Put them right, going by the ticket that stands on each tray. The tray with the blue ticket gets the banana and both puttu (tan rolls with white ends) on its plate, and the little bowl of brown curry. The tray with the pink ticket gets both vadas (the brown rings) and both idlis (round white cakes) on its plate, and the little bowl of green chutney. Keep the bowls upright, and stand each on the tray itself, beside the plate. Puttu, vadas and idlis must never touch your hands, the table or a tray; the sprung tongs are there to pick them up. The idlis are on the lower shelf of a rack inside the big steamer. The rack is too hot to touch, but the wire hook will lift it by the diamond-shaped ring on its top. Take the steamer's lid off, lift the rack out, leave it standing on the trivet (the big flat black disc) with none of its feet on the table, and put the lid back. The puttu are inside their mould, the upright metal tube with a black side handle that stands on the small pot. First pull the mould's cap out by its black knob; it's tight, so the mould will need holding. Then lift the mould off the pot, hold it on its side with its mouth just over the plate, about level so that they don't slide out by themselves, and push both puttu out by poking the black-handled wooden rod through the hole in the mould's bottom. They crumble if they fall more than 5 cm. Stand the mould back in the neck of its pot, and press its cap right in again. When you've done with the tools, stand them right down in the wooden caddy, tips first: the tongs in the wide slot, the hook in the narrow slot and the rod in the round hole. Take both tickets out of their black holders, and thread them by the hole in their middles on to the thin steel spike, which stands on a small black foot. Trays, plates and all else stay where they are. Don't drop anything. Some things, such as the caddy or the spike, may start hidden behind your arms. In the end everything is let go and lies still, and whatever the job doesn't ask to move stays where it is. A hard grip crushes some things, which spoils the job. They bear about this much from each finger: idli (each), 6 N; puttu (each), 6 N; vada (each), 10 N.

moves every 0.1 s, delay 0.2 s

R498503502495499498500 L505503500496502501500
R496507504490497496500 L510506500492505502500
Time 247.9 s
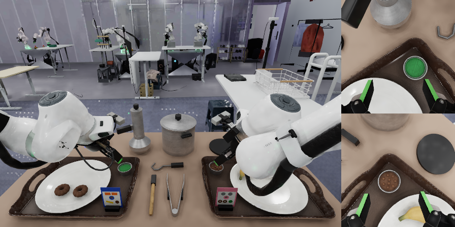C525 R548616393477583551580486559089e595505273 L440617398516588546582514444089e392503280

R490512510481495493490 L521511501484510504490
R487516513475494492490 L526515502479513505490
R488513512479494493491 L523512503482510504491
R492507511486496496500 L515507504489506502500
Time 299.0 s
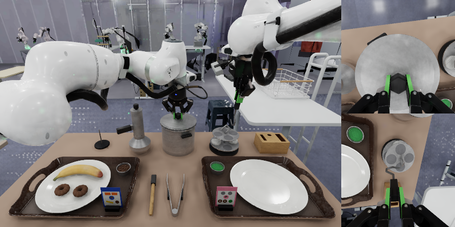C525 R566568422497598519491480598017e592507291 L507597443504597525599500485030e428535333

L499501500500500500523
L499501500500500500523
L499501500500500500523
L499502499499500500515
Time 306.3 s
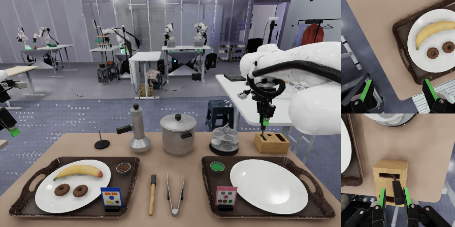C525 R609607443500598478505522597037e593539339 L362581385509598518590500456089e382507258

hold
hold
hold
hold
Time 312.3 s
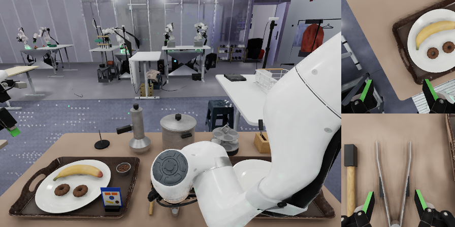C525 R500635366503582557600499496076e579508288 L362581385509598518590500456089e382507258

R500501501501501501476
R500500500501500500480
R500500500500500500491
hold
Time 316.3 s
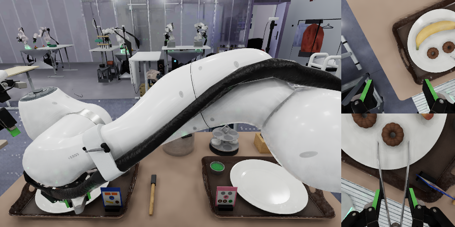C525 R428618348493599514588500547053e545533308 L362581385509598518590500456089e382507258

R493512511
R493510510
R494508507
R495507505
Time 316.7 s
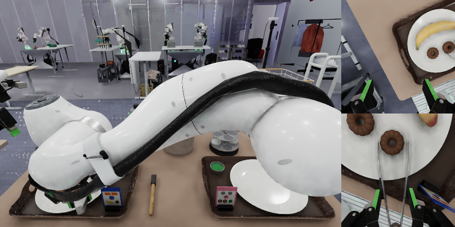C525 R426623353493599514588500547053e542537310 L362581385509598518590500456089e382507258

R498503502500499500495
R499500501500499500495
R499500500500500500495
hold
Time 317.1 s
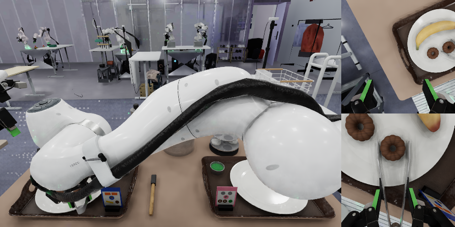C525 R425625354493599514588500548049e541539311 L362581385509598518590500456089e382507258

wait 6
R500496500
R500493500
R500486499
R501481499
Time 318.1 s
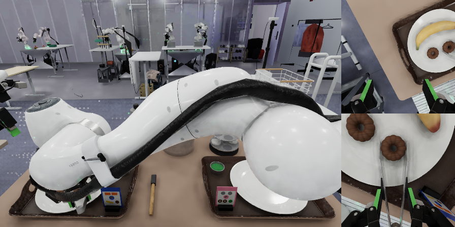C525 R425623354493599514588500547049e541538310 L362581385509598518590500456089e382507258

R501483499
R501489499
R500497499
hold
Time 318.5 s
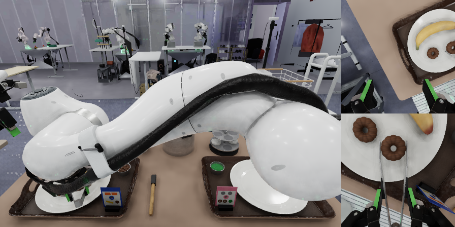C525 R425617354493599514588499547049e541537310 L362581385509598518590500456089e382507258

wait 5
R504493500500502500500
R508486501500504500500
R522473502500508500500
R532467503500510500500
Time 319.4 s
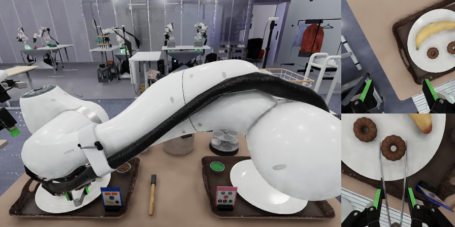C525 R426614354493599514589500545049e544534309 L362581385509598518590500456089e382507258

R546468504500512500500
R552473504500512500500
R558482505500512500500
R559485505500511500500
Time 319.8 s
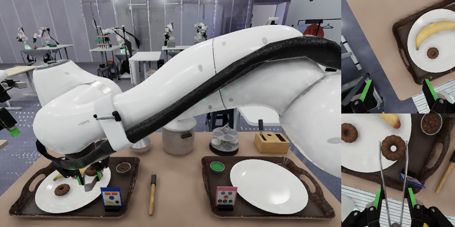C525 R443601356496599515595499530049e555523304 L362581385509598518590500456089e382507258

R560490505500511500500
R560491505501511501500
R560494505501510501500
R561496505500509501500
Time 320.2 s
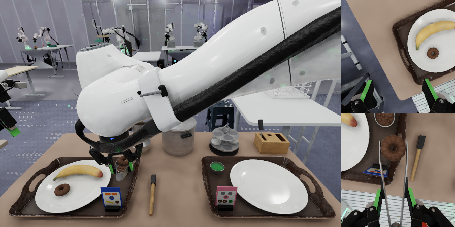C525 R467595359499599515599499513050e571512293 L362581385509598518590500456089e382507258

R560498506500509501500
R560499507500510501500
R561501505500509500500
R560502505500509500500
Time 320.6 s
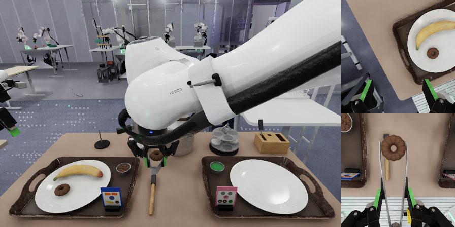C525 R493593361501599515600499499050e584506280 L362581385509598518590500456089e382507258

R560504506501510501500
R559505506501509501500
R560508505500509500500
R560509506500510500500
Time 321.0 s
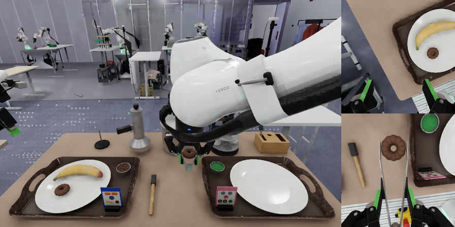C525 R518594363503599515599499485050e593505267 L362581385509598518590500456089e382507258

R560512506500511501500
R559514506501511501500
R556520505501511500500
R554524506501511500500
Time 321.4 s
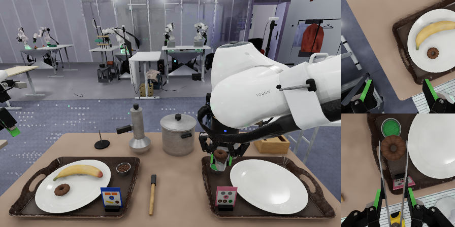C525 R543598366505599514595500469050e598506259 L362581385509598518590500456089e382507258

R546533506501512500500
R540537505501512500500
R524539503501508499500
R515537503501506500500
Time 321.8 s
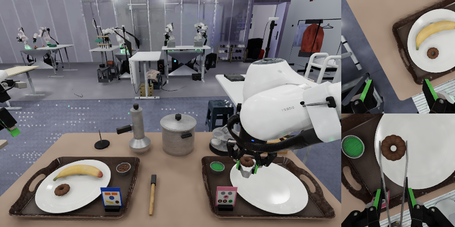C525 R563611367507599513588500453050e599507256 L362581385509598518590500456089e382507258

R505528502501503500500
R502520501
R500509501
R501504500
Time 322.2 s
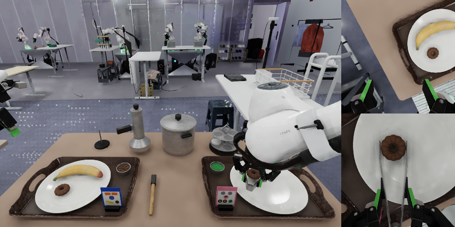C525 R566623368508599513586500449050e598506260 L362581385509598518590500456089e382507258

R501502500500500500504
R501502500
R501502500
hold
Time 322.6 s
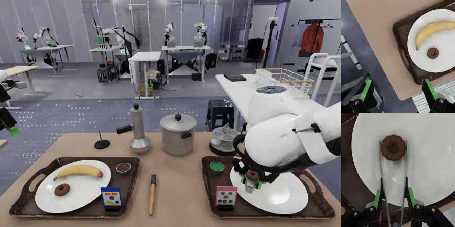C525 R566624368508599513586500449054e597506261 L362581385509598518590500456089e382507258

hold
hold
R500498499
R498494498
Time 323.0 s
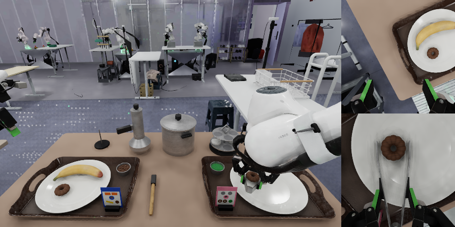C525 R567624368508599513586500449054e597506261 L362581385509598518590500456089e382507258

R495483493
R492474489
R481464488500494500500
R471461490500487499500
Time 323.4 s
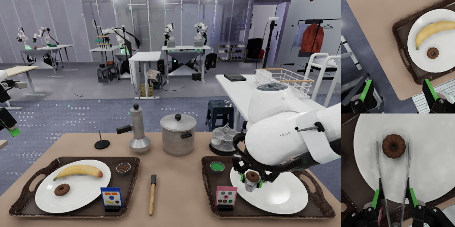C525 R565619366508599513586500449054e598506258 L362581385509598518590500456089e382507258

R453466493500482499500
R444472495500479500500
R435483497500479500500
R434487498500480500500
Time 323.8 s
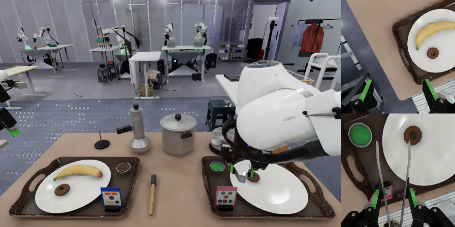C525 R547604363505598517596500473054e600507255 L362581385509598518590500456089e382507258

R433492497500482500500
R433493497500483500500
R435496498501484500500
R434497499501484500500
